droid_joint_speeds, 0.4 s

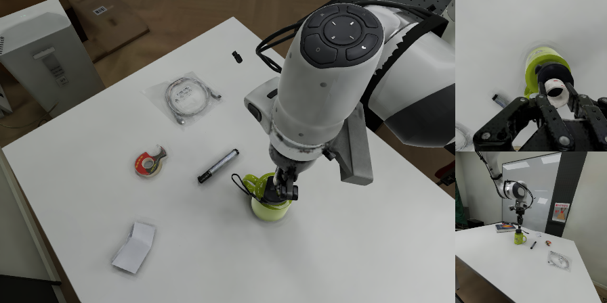R joints 10 24 -12 -117 6 140 42, 595 -17 162, -1 0 -100, 73 68 0, 30. Camera 811 75 691, -30 -34 -89, -75 66 0

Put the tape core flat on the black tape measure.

[0.00, 0.07, 0.01, 0.03, 0.02, 0.05, 0.00, 1.00]
